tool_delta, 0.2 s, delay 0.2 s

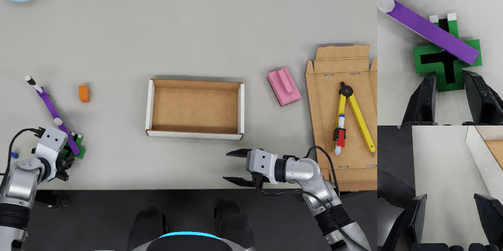R 93 877 162, -88 45 15, 17 -1 99, 50. L -295 922 192, 20 89 40, 91 -2 -41, 27. Camera 938, 0 96 28, 100 0 0

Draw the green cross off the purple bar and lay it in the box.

R500500500500500500499 L494495499502499500473
